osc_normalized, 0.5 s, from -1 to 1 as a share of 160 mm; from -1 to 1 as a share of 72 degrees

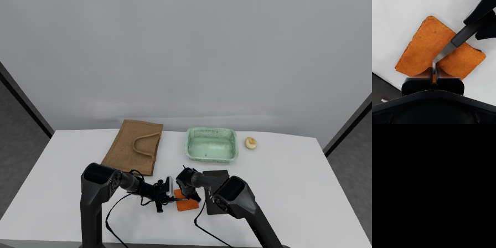R 306 4 26, 3 -4 -100, 67 74 -1, 4. L 280 90 48, 10 -62 -78, 99 10 4, 13. Camera -89 -12 989, 67 4 -74, 4 -100 -2

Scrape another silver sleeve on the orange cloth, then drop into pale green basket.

[0.000, -0.003, -0.039, 0.000, 0.000, 0.000, 1.00, 0.024, -0.032, -0.049, 0.005, 0.005, -0.005, 1.00]
